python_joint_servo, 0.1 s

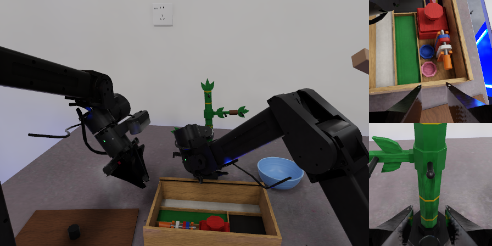R joints 46 130 89 9 46 25, 493 18 92, 91 -9 -40, -10 -99 0, 36. L joints -11 91 71 -66 35 78, 269 150 140, -8 -57 -82, -100 1 9, 26. Camera -195 -17 478, 92 14 -38, 15 -99 0
right.servo_j([0.794, 2.268, 1.557, 0.159, 0.802, 0.429])
right.gripper.move(0.036)
left.servo_j([-0.199, 1.596, 1.246, -1.154, 0.610, 1.355])
left.gripper.move(0.026)

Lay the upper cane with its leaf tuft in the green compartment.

right.servo_j([0.807, 2.094, 1.367, 0.191, 0.793, 0.518])
right.gripper.move(0.026)
left.servo_j([-0.240, 1.610, 1.219, -0.873, 0.549, 1.142])
left.gripper.move(0.032)
